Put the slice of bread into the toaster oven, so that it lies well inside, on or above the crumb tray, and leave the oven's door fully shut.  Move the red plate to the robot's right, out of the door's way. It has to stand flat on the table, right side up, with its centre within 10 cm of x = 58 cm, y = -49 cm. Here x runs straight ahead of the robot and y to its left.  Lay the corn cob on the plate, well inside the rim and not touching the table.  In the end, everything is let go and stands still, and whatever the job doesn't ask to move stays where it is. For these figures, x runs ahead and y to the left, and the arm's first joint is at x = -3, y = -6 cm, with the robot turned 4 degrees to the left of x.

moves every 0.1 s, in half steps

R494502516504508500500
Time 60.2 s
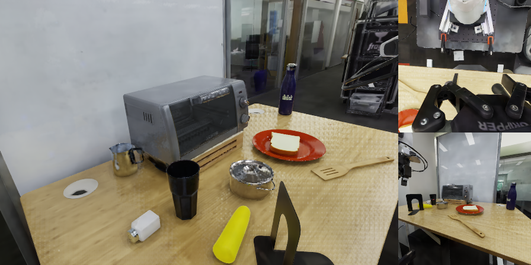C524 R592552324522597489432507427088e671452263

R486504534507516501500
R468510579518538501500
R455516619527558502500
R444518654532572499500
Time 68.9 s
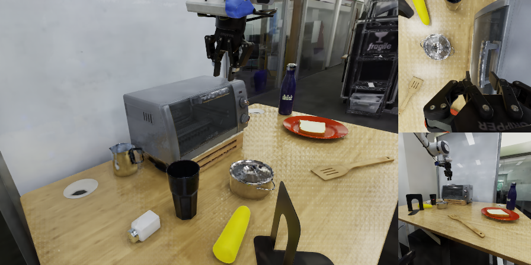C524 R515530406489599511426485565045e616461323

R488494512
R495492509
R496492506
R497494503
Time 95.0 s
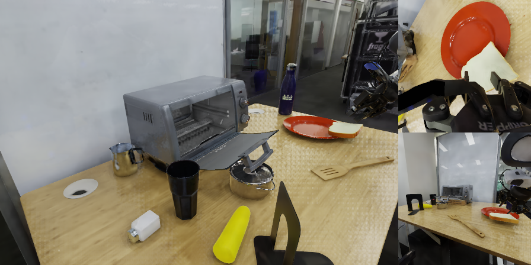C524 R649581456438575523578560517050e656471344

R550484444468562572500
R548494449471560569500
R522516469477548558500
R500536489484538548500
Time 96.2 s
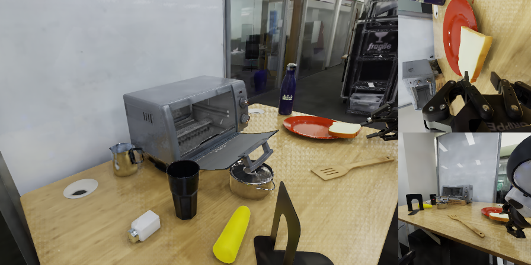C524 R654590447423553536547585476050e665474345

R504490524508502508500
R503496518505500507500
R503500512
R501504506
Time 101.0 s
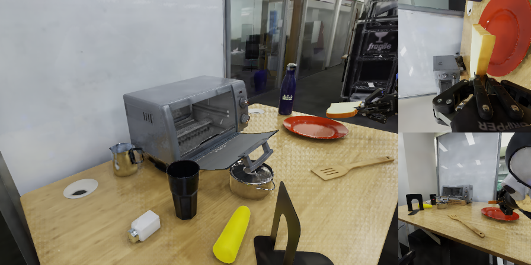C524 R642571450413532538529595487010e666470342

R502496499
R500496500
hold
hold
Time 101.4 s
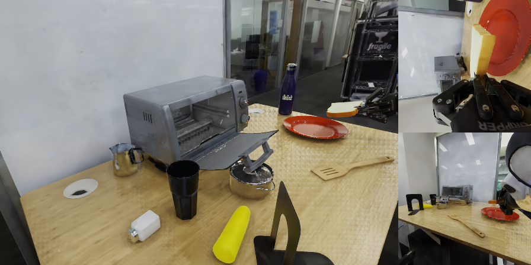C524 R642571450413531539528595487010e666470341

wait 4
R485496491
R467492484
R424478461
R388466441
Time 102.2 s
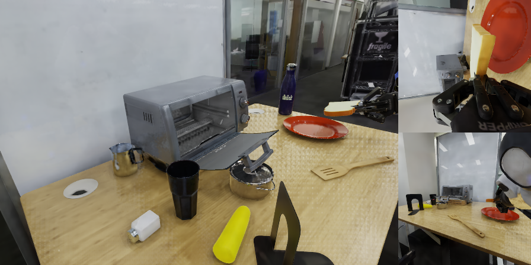C524 R636568447412529538525596486010e664467339

R359460425
R346456414503502492490
R344454406503502492490
R349454401505502491490
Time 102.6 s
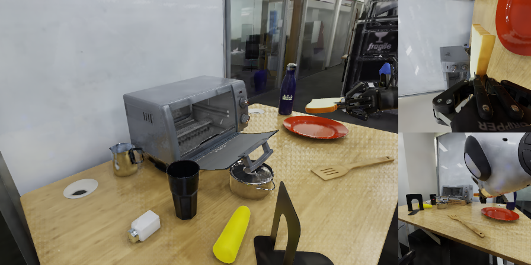C524 R612561437412528538524596486010e655458329

R354454402505502491490
R357454405505504491490
R358456406503504492490
R358460408503502492490
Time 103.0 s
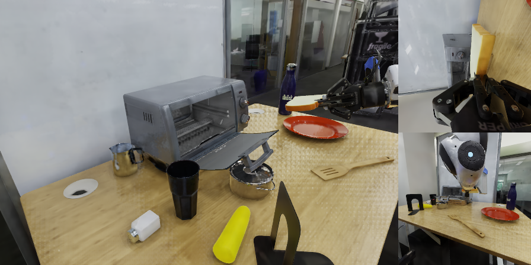C524 R588555423412528538524596486010e646451316

R362466411503502492490
R363472413505502491490
R366480416506502493490
R367486418506502493490
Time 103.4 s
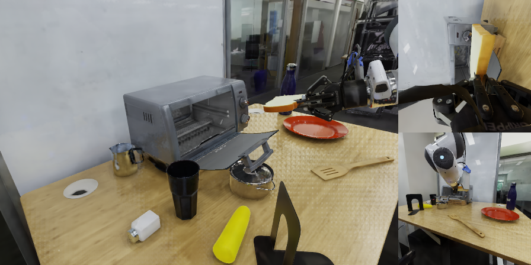C524 R566551410413529539525596485010e640448304

R368492420505502496490
R367494422505500496490
R365498429505500496490
R367498437505500496490
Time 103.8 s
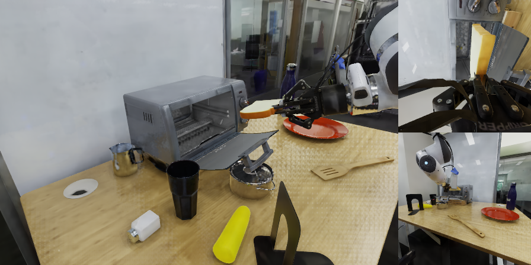C524 R545551396413529540525596485010e636447300

R368504465505500496490
R368508496505500496490
R370520536
R370534567
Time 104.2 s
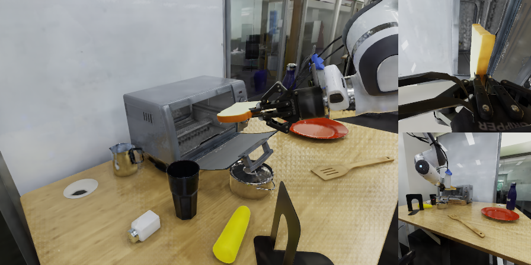C524 R528550391413529540526596487010e632449303

R372546587
R373554596
R380558595
R385558593
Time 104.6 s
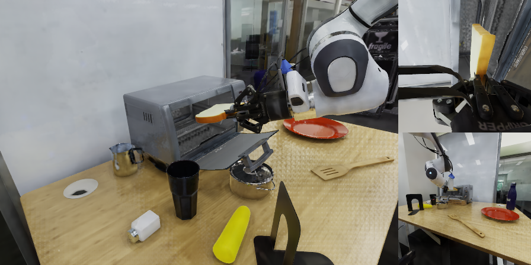C524 R513554400413528540525596487010e626455318

R393554591
R400552591
R408552585
R416552579504500494490
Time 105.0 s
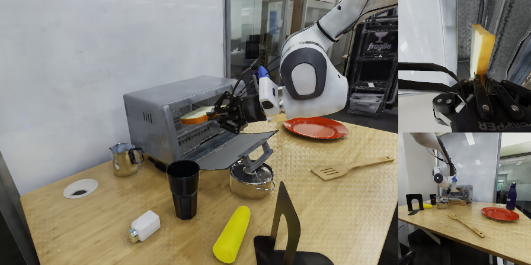C524 R502559410413528540524596486010e620464330

R430554569504500494490
R439556561504500494490
R447556553504498494490
R450554550506498493490
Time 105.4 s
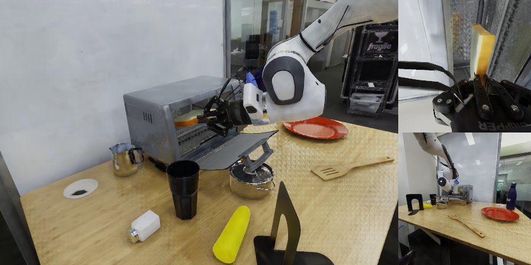C524 R495564416413528541524596485010e616471337

R457548542506498493490
R463542535506498493490
R472534527505496491523
R478530520505496491523
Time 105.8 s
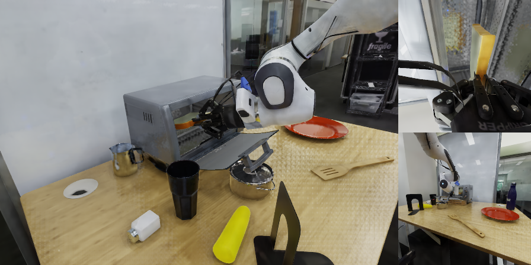C524 R492567419413528541523596484015e613476340

R483524516507496491523
R486522513506496493515
R493520509506496493506
R501518506505496491500
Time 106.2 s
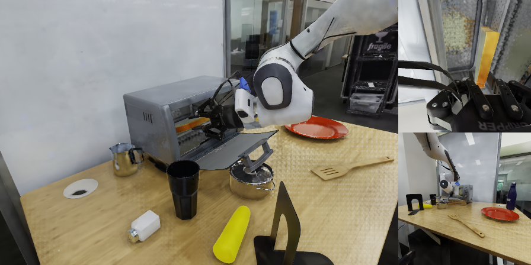C524 R491567420413528541524596485034e613476340

R520508496506496493500
R536498487504498494500
R555488476504498494500
R573476467505498496500
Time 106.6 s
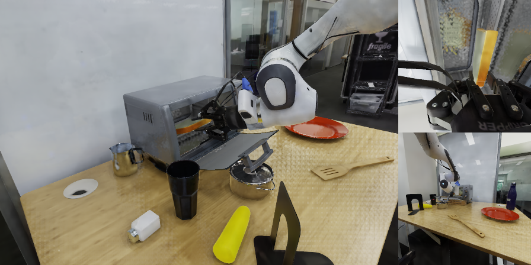C524 R495568419414530541526595485034e614474339

R590460461506496498500
R600448455
R611438450
R617432443
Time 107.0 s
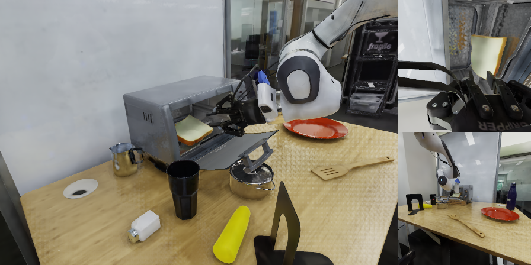C524 R508563417414531542528595487034e621465333

R622434439502494499500
R623436437503494497500
R630454438507488486500
R634470438514482477500
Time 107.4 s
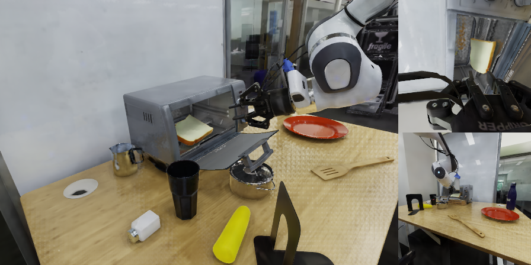C524 R525556411415534541533594490034e629455321

R637484444518478471500
R637494448520478465500
R612496456516480471500
R586496461512484477500
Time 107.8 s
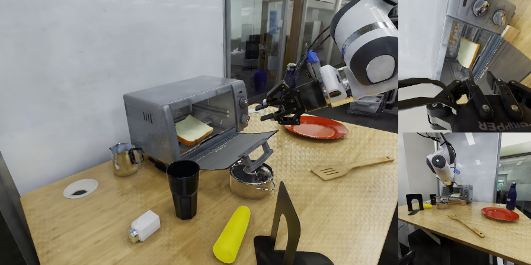C524 R543556407418545537549587502034e633450309

R550494470508490488500
R525494478504492494500
R511494485
R506496489
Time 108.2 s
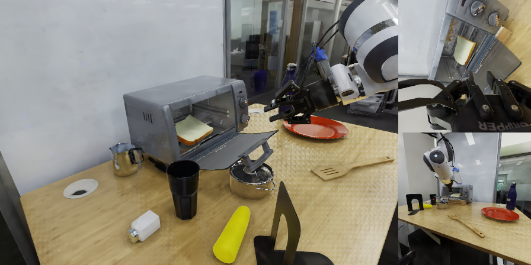C524 R548556404420547536553585506034e635448305

R505494491
R504494494
R504492494
R503492497
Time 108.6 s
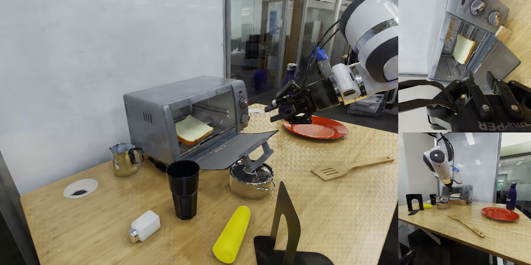C524 R548556404419548535553585506034e635448305

R501494497
hold
hold
hold
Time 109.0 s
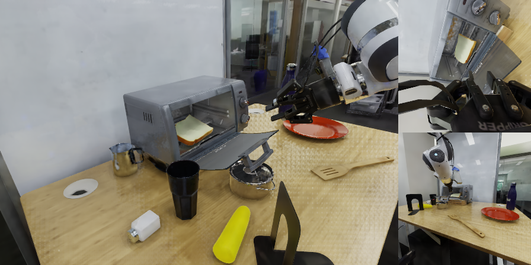C524 R548555403419547534552585506034e635448304

hold
hold
R513508499501496493466
R526516495505492487466
R558532488511482469469
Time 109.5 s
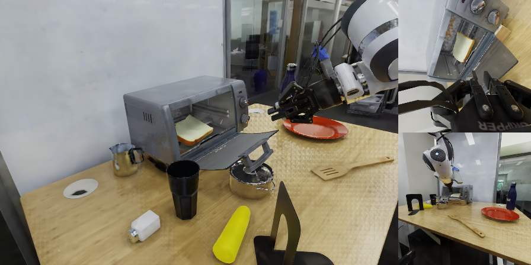C524 R550557403420550532555583510017e635448304

R584544483516476456479
R587554485517476454488
R577556487518478455500
R539562494513486470500
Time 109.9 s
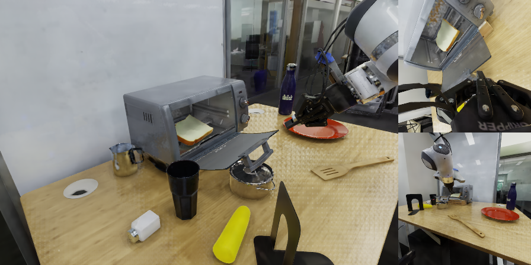C524 R562565400427564526569569523000e636448303

R510568502509494481500
R484570513507498491500
R464572522506500493500
R451568532505502496500
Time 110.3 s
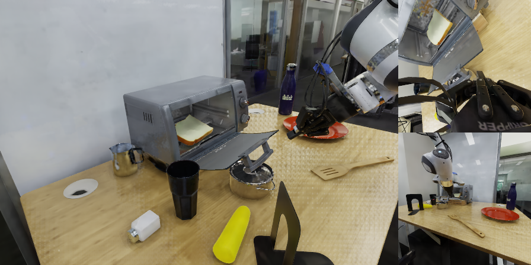C524 R562573399430567524571565526000e635449307

R443562540505502496500
R447550540505502496500
R455542537505504496500
R466524532505502496500
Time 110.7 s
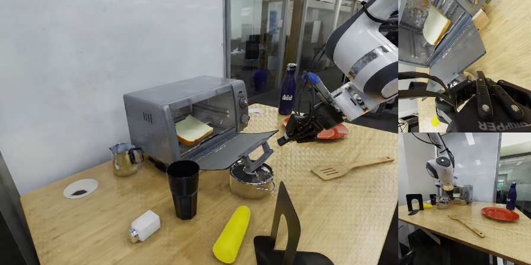C524 R557578401430567524571565527000e633452315

R473510529507502495500
R475490528510498493500
R477474527513496490500
R473460529515490485500
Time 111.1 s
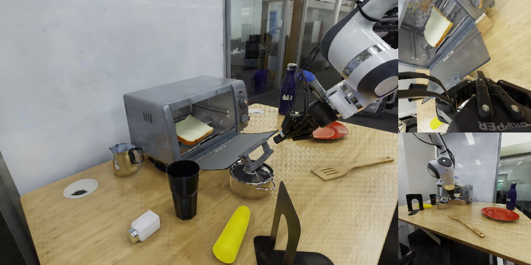C524 R555577403430567524571563530000e632452316

R472446527516486482500
R464428533522482480500
R453408542526478480500
R441396551529476481500
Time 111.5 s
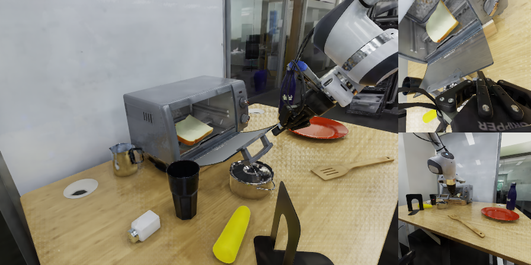C524 R554570405435573521573552544000e632451313

R431392558529474481500
R424398565529472481500
R419408570529472481500
R414420574528470484500
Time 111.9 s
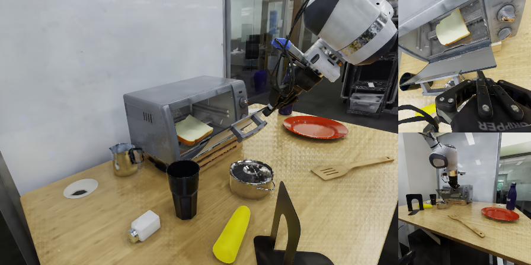C524 R547557412442578521570536561000e632450311

R411430577524470485500
R408446581522470486500
R407458583519470488500
R409470582518470490500
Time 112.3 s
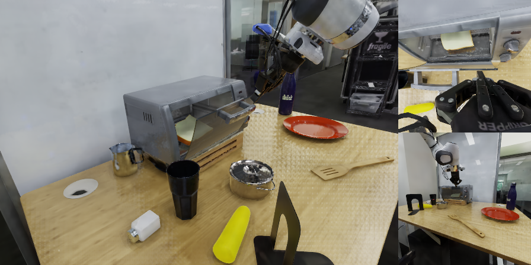C524 R539548419447582521563521575000e630452314

R410480580516472491500
R418490572513478494500
R422498566509482496500
R427504559506486499500
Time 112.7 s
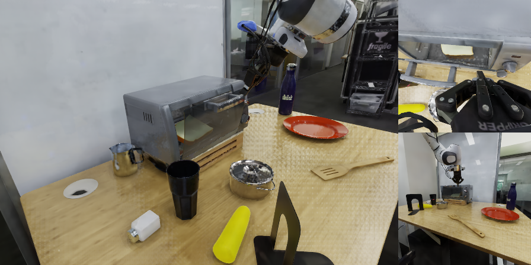C524 R532546426450584520555513583000e627456321

R431506553506488499500
R434508550504490500500
R435508547504490500500
R441506540504492500500
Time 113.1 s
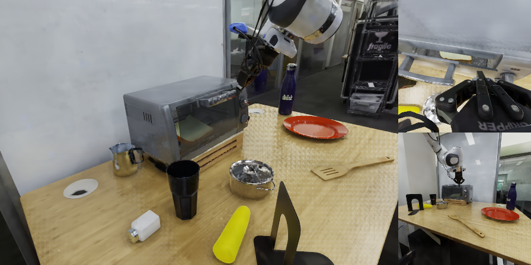C524 R528547431451585520551510585000e624459326

R446506536503494503500
R454506529502496504500
R459504522
R464502518
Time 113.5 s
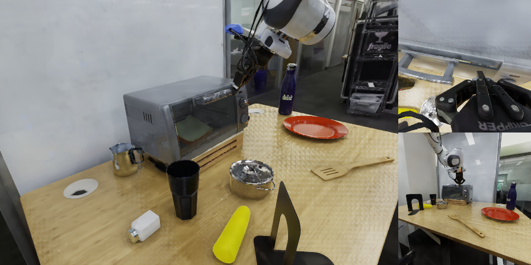C524 R526547433451585519550510586000e623461328

R467502514
R478498505
R492496492
R524488464503496501500
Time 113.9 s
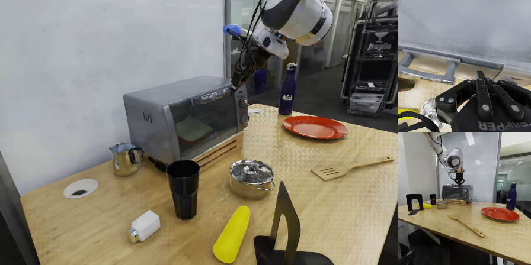C524 R524548433450585519550510586000e623461328

R551478437
R556480398505482496540
R554482366509470490540
R529498333511448480540
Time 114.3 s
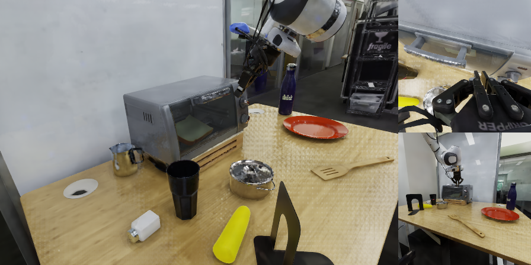C524 R529547423452586516542506591016e625457321

R503512309514432472540
R485524298518420466540
R477532299520416461538
R476534301520412461529
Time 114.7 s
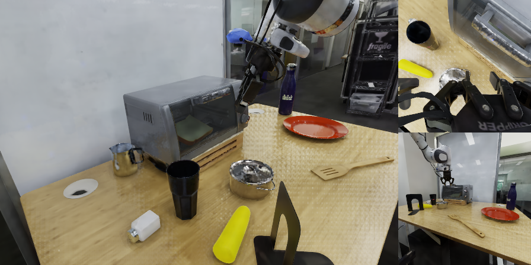C524 R524551395464593506504495600051e626452312

R476534308520412461520
R477532314520410461511
R477532319520410461500
R473530320519410464500
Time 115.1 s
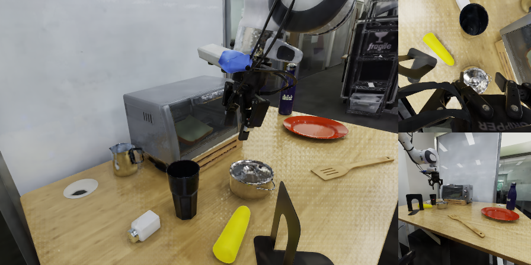C524 R518556367483599503459490591067e624451306

R471530321519410464500
R471532325517410462500
R468534329517412462500
R468530364511428469500
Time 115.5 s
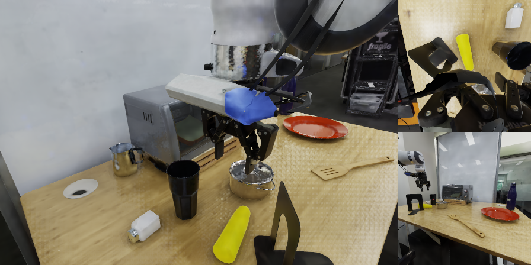C524 R514561340501600510424495565066e620451302

R467524399506442478500
R475514447501462487500
R482508479498478494500
R489504494497486497500
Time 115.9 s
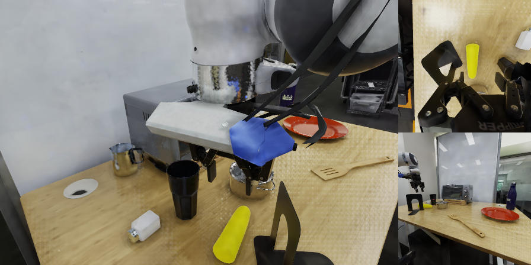C524 R511563331507599513414499551066e616453301

R491500495497490499500
R493500494497490499500
R493500494497492499500
R495500493497494499500
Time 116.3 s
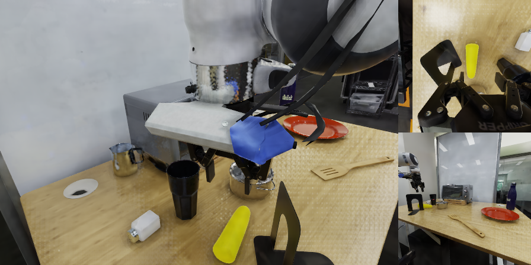C524 R511563331507599513413499549066e616453302

R495500493
R497500493
R498500494
hold
